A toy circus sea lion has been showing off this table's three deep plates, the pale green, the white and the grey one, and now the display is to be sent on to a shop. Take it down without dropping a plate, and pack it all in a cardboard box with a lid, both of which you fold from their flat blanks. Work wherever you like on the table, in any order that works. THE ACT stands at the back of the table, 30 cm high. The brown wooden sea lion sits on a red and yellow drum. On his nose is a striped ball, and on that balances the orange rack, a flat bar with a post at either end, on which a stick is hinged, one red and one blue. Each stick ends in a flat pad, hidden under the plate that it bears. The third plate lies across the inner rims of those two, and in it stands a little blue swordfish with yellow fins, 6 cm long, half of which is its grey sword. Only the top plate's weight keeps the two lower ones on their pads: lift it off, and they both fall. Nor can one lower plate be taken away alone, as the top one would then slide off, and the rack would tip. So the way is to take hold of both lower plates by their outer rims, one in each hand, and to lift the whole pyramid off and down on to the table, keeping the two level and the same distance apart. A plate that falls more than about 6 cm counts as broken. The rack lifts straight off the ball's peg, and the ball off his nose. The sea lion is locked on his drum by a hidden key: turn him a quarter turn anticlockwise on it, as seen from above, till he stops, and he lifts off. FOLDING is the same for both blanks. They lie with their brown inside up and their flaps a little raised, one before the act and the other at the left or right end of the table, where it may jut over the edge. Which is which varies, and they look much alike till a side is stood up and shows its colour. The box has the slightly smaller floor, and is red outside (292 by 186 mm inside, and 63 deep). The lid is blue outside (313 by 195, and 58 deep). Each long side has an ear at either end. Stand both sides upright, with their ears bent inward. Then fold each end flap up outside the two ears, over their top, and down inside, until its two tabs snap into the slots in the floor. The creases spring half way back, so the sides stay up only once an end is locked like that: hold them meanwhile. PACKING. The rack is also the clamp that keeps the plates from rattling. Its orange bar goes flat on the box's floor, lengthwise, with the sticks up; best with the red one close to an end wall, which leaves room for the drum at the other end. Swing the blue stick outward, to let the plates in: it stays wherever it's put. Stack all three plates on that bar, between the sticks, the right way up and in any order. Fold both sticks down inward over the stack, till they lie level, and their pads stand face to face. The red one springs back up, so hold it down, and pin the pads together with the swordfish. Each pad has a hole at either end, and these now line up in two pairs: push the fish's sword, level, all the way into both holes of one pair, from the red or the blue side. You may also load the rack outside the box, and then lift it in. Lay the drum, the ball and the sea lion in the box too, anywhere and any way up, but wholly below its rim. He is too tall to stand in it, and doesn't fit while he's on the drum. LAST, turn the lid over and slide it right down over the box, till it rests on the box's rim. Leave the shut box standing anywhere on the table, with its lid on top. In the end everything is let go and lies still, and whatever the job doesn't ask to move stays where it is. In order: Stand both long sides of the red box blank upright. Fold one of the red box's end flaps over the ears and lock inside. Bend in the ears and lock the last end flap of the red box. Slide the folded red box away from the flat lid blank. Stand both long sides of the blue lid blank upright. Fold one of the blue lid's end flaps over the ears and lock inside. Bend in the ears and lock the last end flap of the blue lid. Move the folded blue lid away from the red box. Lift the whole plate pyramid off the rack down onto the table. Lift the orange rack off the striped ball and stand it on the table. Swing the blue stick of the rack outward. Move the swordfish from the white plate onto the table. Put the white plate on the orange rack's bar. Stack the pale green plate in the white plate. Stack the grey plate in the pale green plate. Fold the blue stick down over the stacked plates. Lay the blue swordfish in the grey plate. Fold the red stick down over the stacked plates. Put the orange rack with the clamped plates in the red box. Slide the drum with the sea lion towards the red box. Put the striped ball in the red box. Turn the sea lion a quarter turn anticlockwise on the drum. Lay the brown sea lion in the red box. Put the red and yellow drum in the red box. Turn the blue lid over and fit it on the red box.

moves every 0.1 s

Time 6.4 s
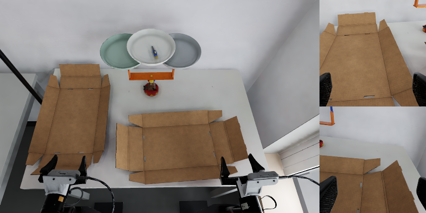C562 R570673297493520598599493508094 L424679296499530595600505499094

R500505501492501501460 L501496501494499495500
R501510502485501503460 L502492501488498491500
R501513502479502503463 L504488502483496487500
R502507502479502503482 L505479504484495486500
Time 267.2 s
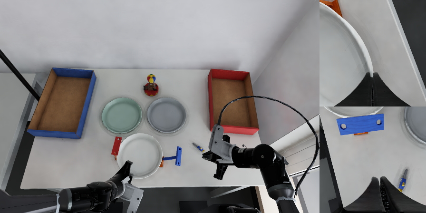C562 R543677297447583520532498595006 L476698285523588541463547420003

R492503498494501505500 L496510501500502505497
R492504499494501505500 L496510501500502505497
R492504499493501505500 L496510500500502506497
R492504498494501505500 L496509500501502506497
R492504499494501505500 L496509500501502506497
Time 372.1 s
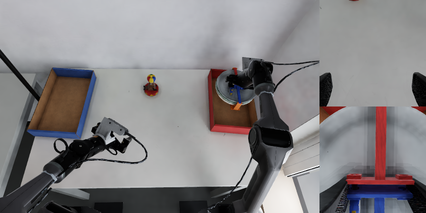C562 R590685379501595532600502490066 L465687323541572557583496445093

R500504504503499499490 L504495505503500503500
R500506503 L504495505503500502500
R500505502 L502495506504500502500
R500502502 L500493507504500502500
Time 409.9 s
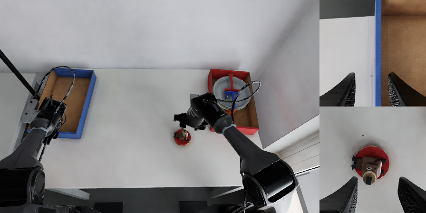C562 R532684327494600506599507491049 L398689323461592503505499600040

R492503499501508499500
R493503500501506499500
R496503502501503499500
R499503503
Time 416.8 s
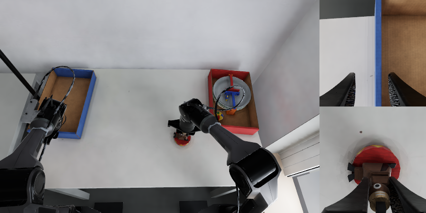C562 R529698326500600499599500485025 L398689323461592503505499600040

R499494501501500502495
R499497501501500501508
R500500500
R499499500501477501500
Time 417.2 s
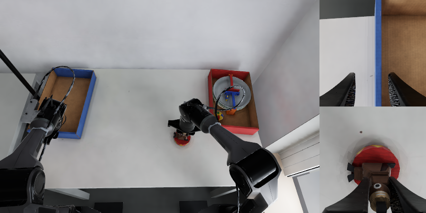C562 R529698326500600499599500487024 L398689323461592503505499600040

R500499500501454500500
R500499500501436500500
R499499501501429501500
R498499502502428501500
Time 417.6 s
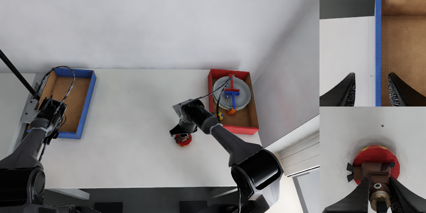C562 R531697325502600498586499551024 L398689323461592503505499600040

R497499503502428502500
R496500502502428502500
R495500501501428502500
R495500501501428502500
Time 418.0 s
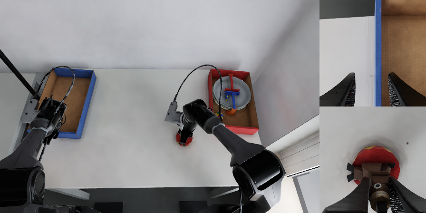C562 R531697327502600500522500597024 L398689323461592503505499600040

R495500500501428502500
R495500499500451502500
R495500498499474502500
R496500498499497502500
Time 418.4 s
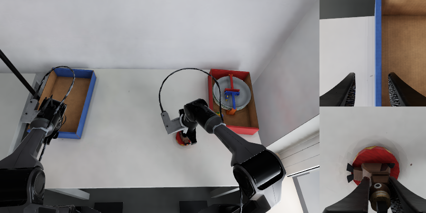C562 R531697327502600501471500596024 L398689323461592503505499600040

R496500498499507502500
R496500499499507503500
R496500498499505502500
R497500498499502502500
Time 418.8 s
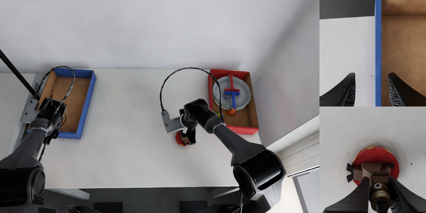C562 R531697327501600500475500597024 L398689323461592503505499600040

R497500499
R497500499
R497500499
R497500499
R497500499
R497500499
R497500499
R498500499
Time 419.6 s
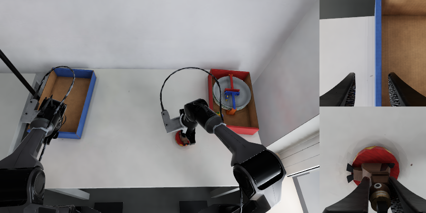C562 R531697327500600500476500597024 L398689323461592503505499600040

hold
hold
hold
hold
hold
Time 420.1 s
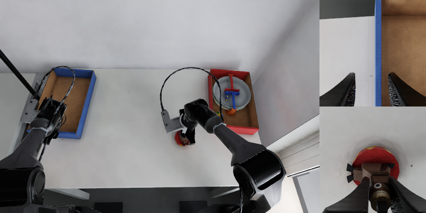C562 R530697327500600500477500597024 L398689323461592503505499600040

R500500500500500500526
R500500500500500500526
R501500500500500500515
hold
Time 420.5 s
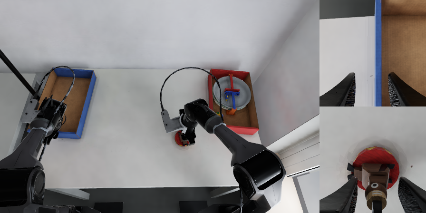C562 R530697327499600499477500597049 L398689323461592503505499600040

hold
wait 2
R501500500500523500500
R501500500499545500500
R501500500499563501500
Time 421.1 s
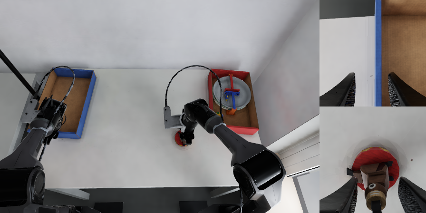C562 R530697327499600499506501600050 L398689323461592503505499600040

R500500500499568501500
R500500500499569500500
R500500499499569500500
R500500500499569500500
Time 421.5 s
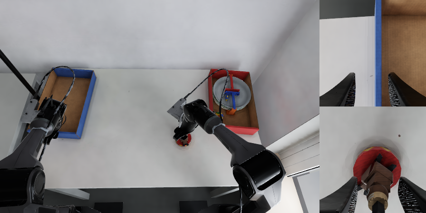C562 R530697326498600498575503567050 L398689323461592503505499600040

R500500501499569500500
R500500501499569499500
R501500501499569499500
R501500501499568499500
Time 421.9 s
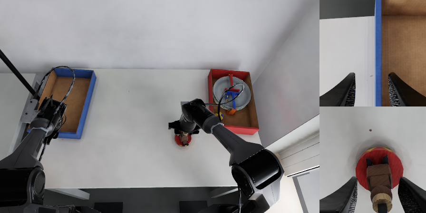C562 R529697326497600500600503494050 L398689323461592503506499600040

R502500501499568499500
R502500501498568499500
R502500500498569498500
R502500500498569498500
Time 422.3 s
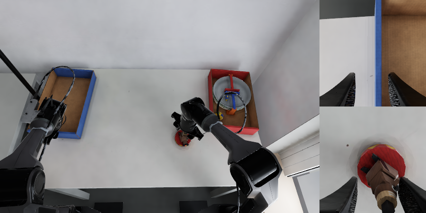C562 R528697327496600501567503425050 L398689323461592503506499600040

R503500499498569498500
R504500500498546498495
R504500499499523498495
R504500499499506497495
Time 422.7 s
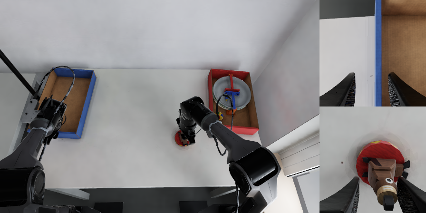C562 R528697327497600501524502403045 L398689323461592503506499600040

R504501499499502497495
R504501499499501497495
R504500499499500497495
R504500499499499497495
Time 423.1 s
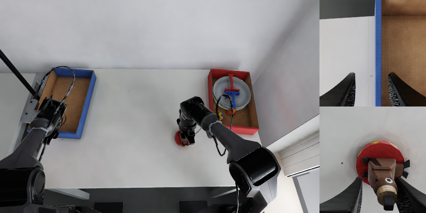C562 R527697327497600501522502403038 L398689323461592503506499600040

R504501499499499497495
R504501499499499497495
R504501499499499497495
R504500499499499497495
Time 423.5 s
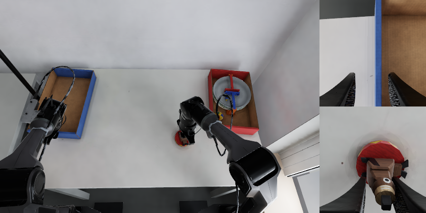C562 R527697327497600501522502403031 L398689323461592503506499600040

R504501499499499497495
R504501499499500497495
R504501500499500497495
R503500500499499498495
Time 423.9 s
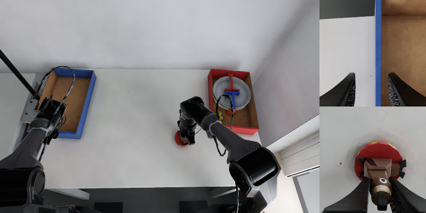C562 R528697326497600500522501403025 L398689323461592503506499600040

R503500501500499498495
R503501501500499498495
R503501501500500498495
R505505498498499496508
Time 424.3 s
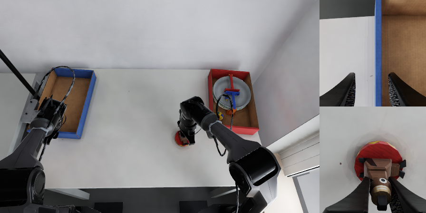C562 R528697326497600500522501403024 L398689323461592503506499600040

R507508496497499495500
R508511494496499495500
R508511494496499495500
R508510495496499495500
R508510495496499495500
R508510495496478495500
R508510495496457495500
